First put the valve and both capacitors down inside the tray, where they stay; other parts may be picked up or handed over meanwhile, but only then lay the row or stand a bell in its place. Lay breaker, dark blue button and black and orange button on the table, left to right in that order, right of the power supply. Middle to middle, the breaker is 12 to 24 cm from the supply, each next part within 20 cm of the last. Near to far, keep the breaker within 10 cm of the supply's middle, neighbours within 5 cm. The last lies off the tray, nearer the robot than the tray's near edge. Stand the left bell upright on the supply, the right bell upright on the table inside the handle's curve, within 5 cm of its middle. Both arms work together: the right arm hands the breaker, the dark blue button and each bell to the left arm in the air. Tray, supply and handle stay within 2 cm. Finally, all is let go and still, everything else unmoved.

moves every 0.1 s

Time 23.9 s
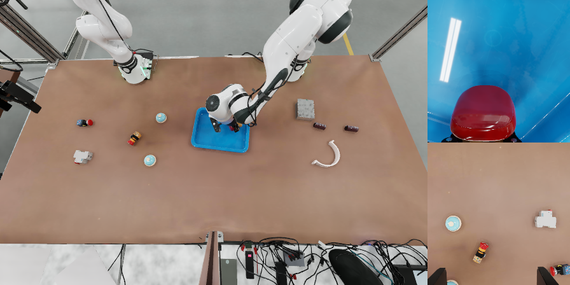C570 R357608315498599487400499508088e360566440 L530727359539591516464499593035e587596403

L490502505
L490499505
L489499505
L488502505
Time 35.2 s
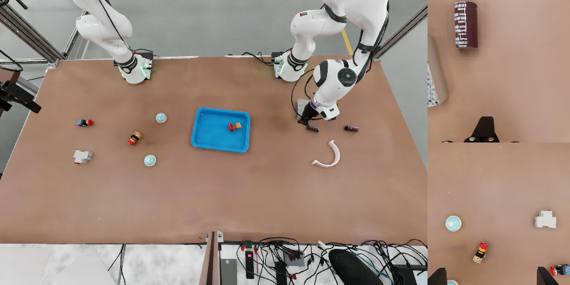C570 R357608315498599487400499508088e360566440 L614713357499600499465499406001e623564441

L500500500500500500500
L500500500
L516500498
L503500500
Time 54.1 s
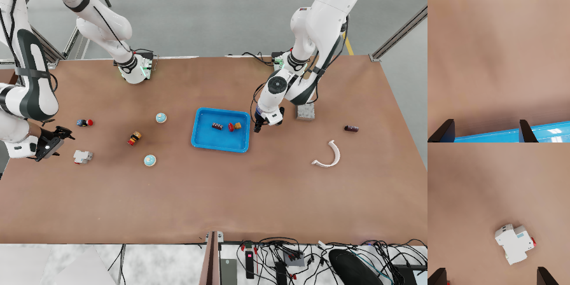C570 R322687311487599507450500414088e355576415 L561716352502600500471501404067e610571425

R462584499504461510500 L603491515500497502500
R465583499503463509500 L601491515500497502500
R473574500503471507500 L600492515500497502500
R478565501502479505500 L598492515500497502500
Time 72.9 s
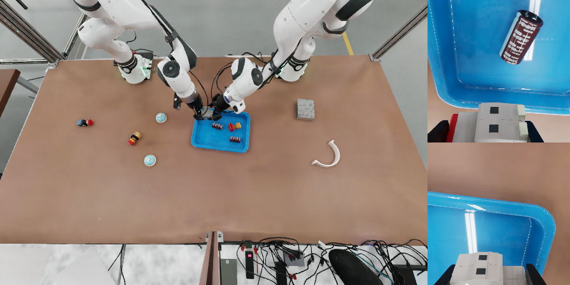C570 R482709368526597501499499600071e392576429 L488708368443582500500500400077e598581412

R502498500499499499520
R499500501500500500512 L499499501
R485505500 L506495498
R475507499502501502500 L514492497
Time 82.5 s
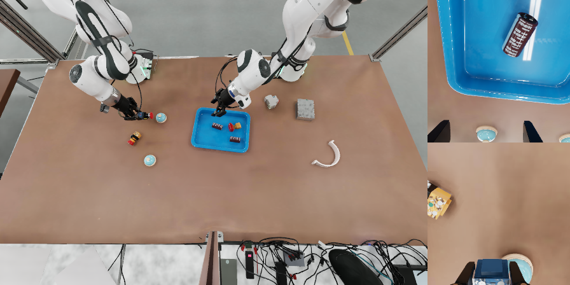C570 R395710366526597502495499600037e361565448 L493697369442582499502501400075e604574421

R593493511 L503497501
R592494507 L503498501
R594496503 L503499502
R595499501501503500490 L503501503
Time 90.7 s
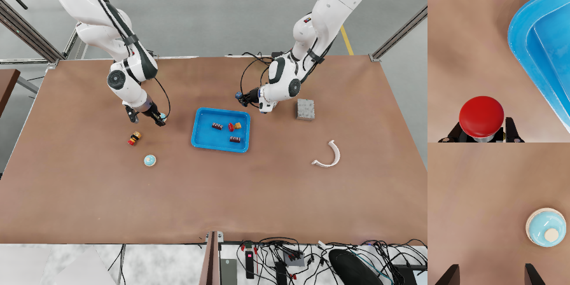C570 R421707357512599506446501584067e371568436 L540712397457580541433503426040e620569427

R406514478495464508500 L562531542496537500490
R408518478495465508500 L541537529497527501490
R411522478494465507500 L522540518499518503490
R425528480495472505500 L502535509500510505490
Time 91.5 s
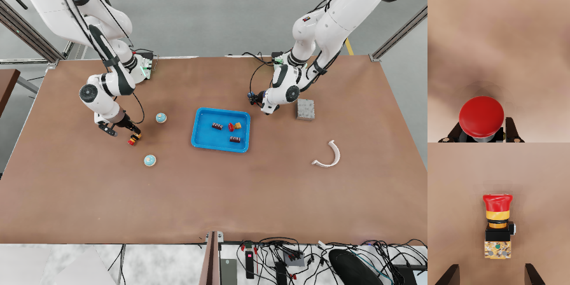C570 R382720347501600501414501550067e367570428 L558729407472582549416504446040e624574416

R490518495499496502500 L486515499499503504490
R492511496500497501500 L486511498499502504490
R493506496 L485508496499502504490
R493503496 L486506496499502504490
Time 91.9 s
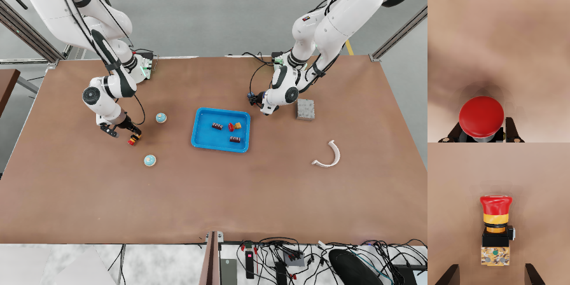C570 R382723347501600501413500549067e367571425 L558731407472582550416504446040e624575414

R493503495 L486506496499502504490
R493503495 L486506496499502504525
R493503495 L486505497499502504525
R494503496 L487505498499502504525
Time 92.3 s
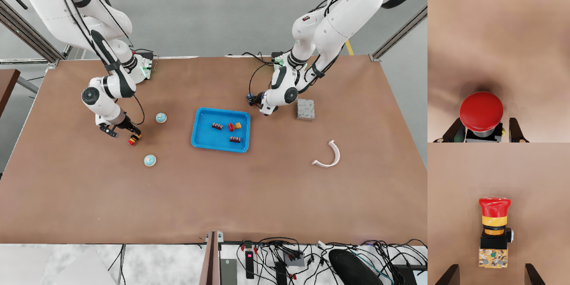C570 R381723346501600501412500548067e367571425 L556731406471582549415502447054e624576412

R497502496 L490504499500502503518
R499502497 L495503500500501502505
R500501498 L498501500
hold
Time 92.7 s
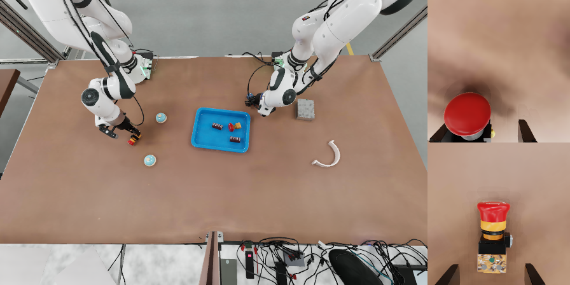C570 R380724346500600501412500548067e367571424 L554732406470581550415500448066e625578410

L502499500
L502498499
L502498499
L502498500
L502498500
L502498500
L502498500
L502498500
R500505500 L504493496
R500510500499502500500 L506488493
R500517499 L510477487
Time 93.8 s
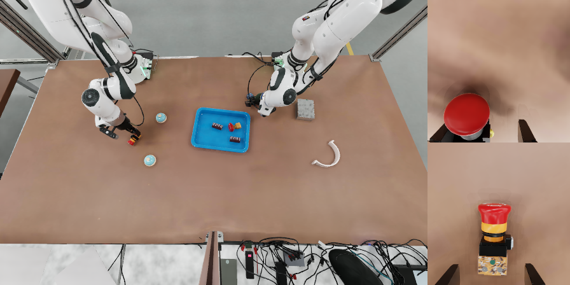C570 R380724345500600500412500547067e368572422 L554731405470582549415500448066e625577411

R500523500 L514467484
R501527501 L517455474
R501527501 L519446466
R503522500 L516445457
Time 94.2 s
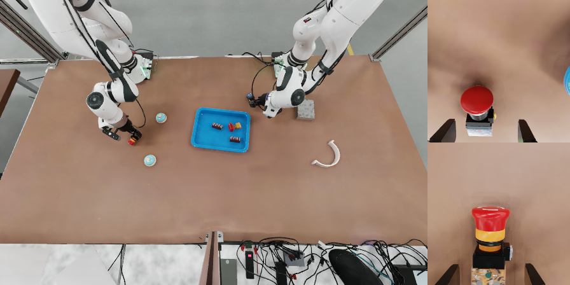C570 R379731345499600500412499547067e369574418 L559720397471582549414500449066e625571420

R504516499 L512447451
R505509498 L504457449
R505504498 L498466449
R505502499 L497479458
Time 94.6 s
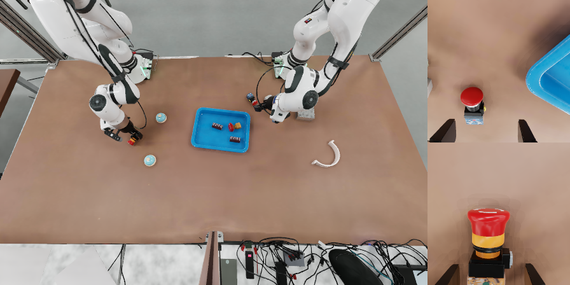C570 R379734345499600500412499547067e370576415 L561708381472584546414499449066e623568427

R505501499 L496489467504499501500
R505500500501502499460 L493496480505499502500
R505499500501502499460 L491501489506499502500
R505499500501502499460 L492503496506499502500
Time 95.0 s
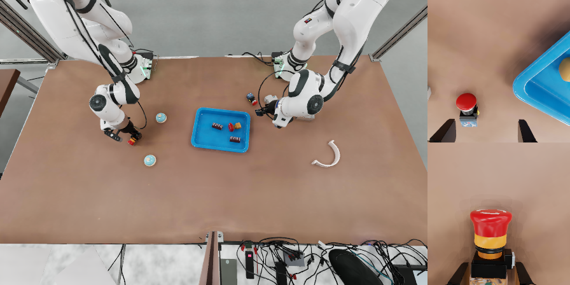C570 R379734345499600500412499547042e370576415 L561705374471584546414499449066e625570424

R504499501501503499460 L493503499505500501500
R503500502501503499464 L494502500505500501500
R503501502501502499464 L495501500504500500500
R503500502501502499464 L496501499504499500500
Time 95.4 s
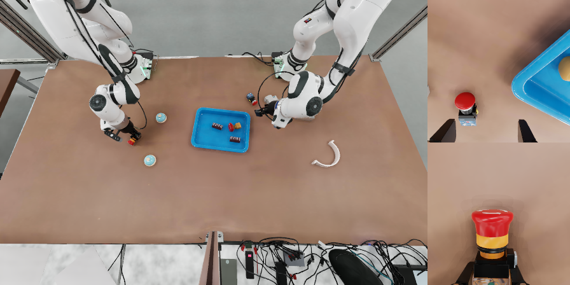C570 R379734344499600499412499547036e370576415 L561706374471583547414499449066e626570422

R503500502 L496501499504499501500
R502492502 L497501499503499501500
R501483502 L498501499
R502467502
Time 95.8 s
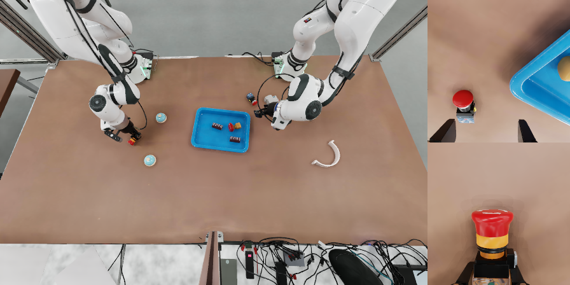C570 R380733344499600500413499549036e370575416 L560706374470581550415500448066e627572419

R503451503
R522442513
R540439524
R569450540
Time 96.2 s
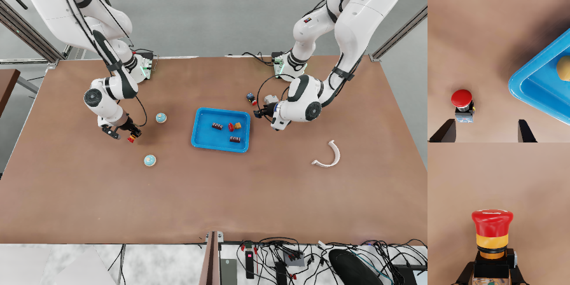C570 R388720345501600501414500550036e369571425 L560706374469581550415500448066e627572418

R589464553 L502499501
R598480562 L502499501
R599490563499498502490 L502499501
R595495560499498503490 L502499501
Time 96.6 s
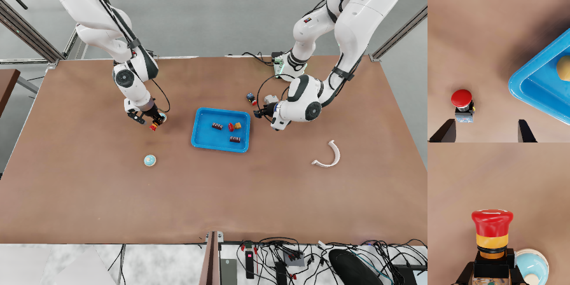C570 R422714362502600502413501550036e373568435 L559706374469581550415500448066e627572418

R593496555499499503490 L502499501
R594496550498499503490 L502499501
R598497545498499502490 L502499501
R601501542 L502499501
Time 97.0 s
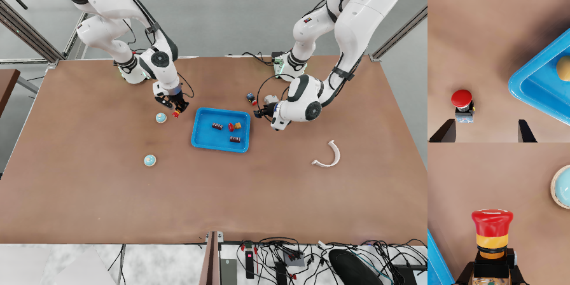C570 R453712381502600501414501550036e381569437 L560706374470581550415500448066e627572419

R604504540499498503490 L501499501
R605506539500499503490 L501500502
R608506538499499503490 L501500502
R609509537 L500501502
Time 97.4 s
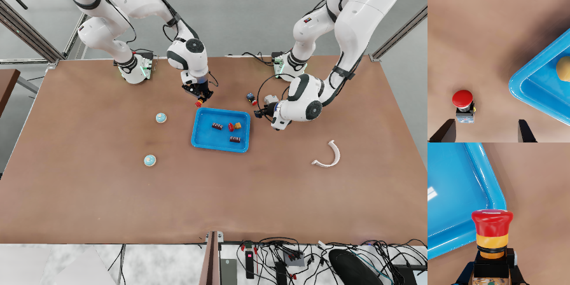C570 R485711398502600502413501550036e394576433 L560706373470582549415500448066e627572419

R610511537498499502490 L500501502
R602522533498499502490 L500501502
R594531529498499502490
R568541515497499503490
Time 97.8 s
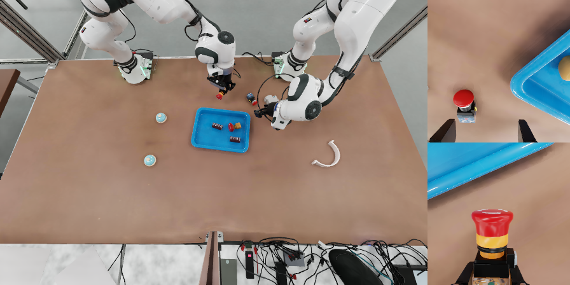C570 R514716413502600504413500550036e411588431 L560706374470582550414500448066e627572419

R547547503497499503490
R525540492496499502490
R512529487495499502490
R506517487495499501490
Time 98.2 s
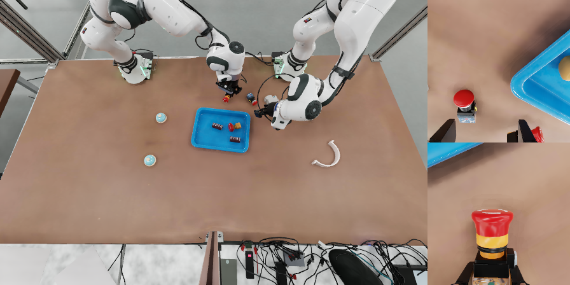C570 R522728415500600505413497550036e421599428 L560706374470582550414501448066e627572419

R504511489495499500490
R504509491495499500490
R504511491494499500490
R504512492494499500490
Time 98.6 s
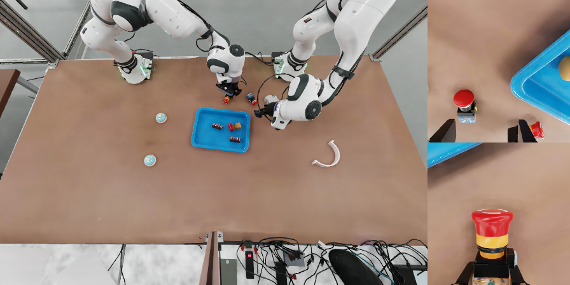C570 R522731414499600505414497550036e422601428 L560706374470582550414501448066e627572419

R505511492494498499490
R505508492495498499490
R504505492495498499490
R504503491495498500490
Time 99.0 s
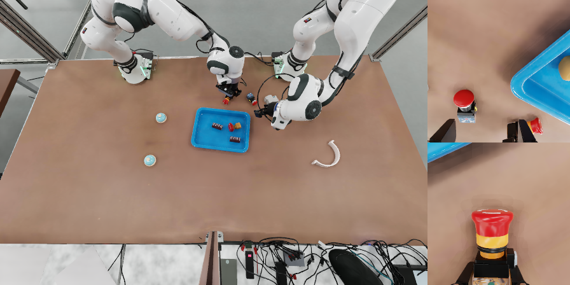C570 R522733415499600505414497550036e423602428 L560706374470582550414501448066e627572419

R504501491495498500490
R504501491495498500523
R503501491495498500523
R503501494496499500523
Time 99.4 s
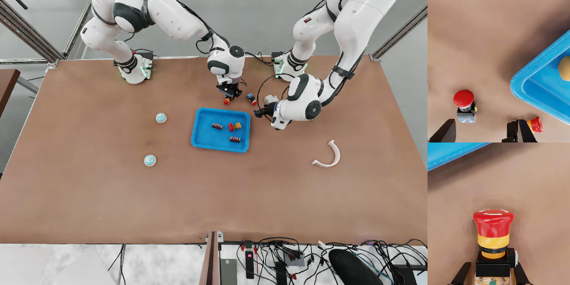C570 R523733413500600503413498549043e423602428 L560706374470582549415500448066e627572419

R502501497497500500516
R501502499
hold
hold
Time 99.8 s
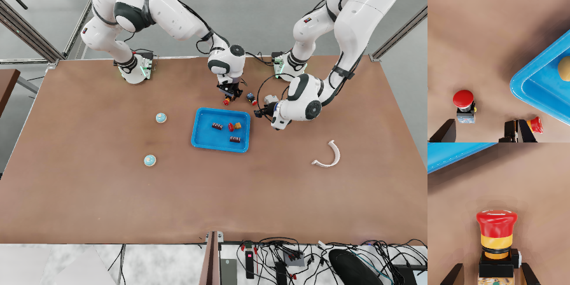C570 R523733413499600500413499549059e424602429 L560706374470582549415500448066e627572419

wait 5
R500492500
R500484500
R499470500
R497458501
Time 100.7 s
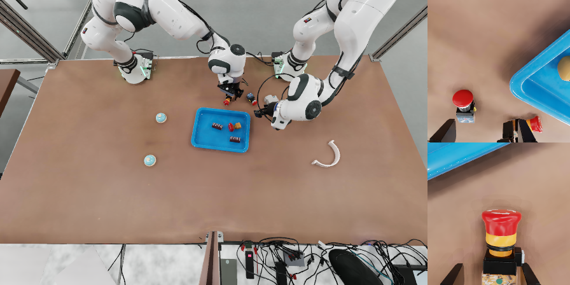C570 R525732412501600500413501550059e424602429 L560706374470582549415500448066e627572419

R483452499501500501529
R470451498502501502529
R442460492503505501526
R417469487505509501514
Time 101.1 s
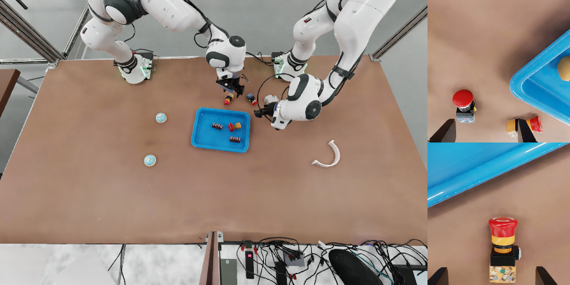C570 R521719407501600498415502552086e417594430 L560706374470582549415500448066e627572419

R397479484506513500500
R387484483506515499500
R383488484505516498500
R383490485505516498500
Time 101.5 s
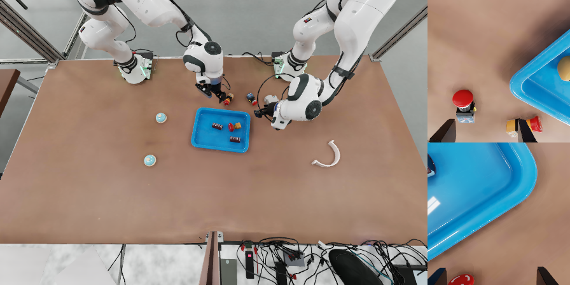C570 R494716397501600502424500566087e402581430 L560706374470582549415500448066e627572419

R385491485504517497500
R387491484504517497500
R388491483503517496500
R390491483502518496500
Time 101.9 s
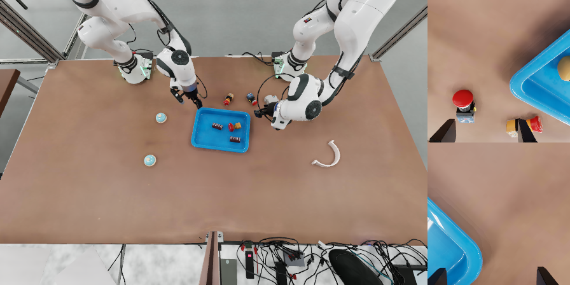C570 R468716389504600505436499577087e389573433 L560706374470582549415500448066e627572419

R391492482502518496500
R392492483502518496500
R395495483501517496500
R398498484501517495500
